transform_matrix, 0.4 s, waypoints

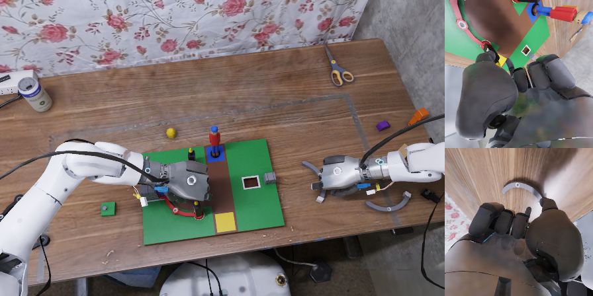R 413 -326 57, 21 -11 -97, -52 -85 -1, 26, tips -67 -147 225, -64 -183 227, -24 -140 128, -9 -151 127, 10 -155 115. L 433 58 134, 27 -2 -96, 5 -100 4, 30, tips -68 153 208, -66 191 208, -31 151 116, -11 156 108, 6 158 101. Camera 112 38 1037, 45 -8 -89, -17 -98 0
right matrix: 0.826 -0.524 0.206 0.413 -0.512 -0.851 -0.113 -0.326 0.234 -0.012 -0.972 0.057; gripper: 0.026; thumb: -0.067 -0.147 0.225; index: -0.064 -0.183 0.227; middle: -0.024 -0.140 0.128; ring: -0.009 -0.151 0.127; little: 0.010 -0.155 0.115
left matrix: 0.961 0.055 0.271 0.433 0.062 -0.998 -0.019 0.058 0.269 0.035 -0.962 0.134; gripper: 0.030; thumb: -0.068 0.153 0.208; index: -0.066 0.191 0.208; middle: -0.031 0.151 0.116; ring: -0.011 0.156 0.108; little: 0.006 0.158 0.101

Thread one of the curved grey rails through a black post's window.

right matrix: 0.822 -0.532 0.205 0.409 -0.518 -0.847 -0.121 -0.321 0.238 -0.007 -0.971 0.040; gripper: 0.025; thumb: -0.068 -0.147 0.225
left matrix: 0.961 0.055 0.271 0.433 0.062 -0.998 -0.019 0.059 0.269 0.035 -0.962 0.134; gripper: 0.032
